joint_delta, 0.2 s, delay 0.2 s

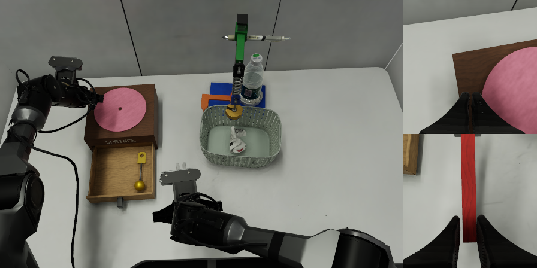R joints 67 114 -82 -26 52 72, 245 57 108, 39 8 -92, 14 -99 -2, 12. L joints 7 121 -100 -12 41 21, 548 326 130, 52 -9 -85, -16 -99 1, 0. Camera 11 6 880, 48 2 -88, -2 -100 -3

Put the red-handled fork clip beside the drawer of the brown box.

R509583482473442508489
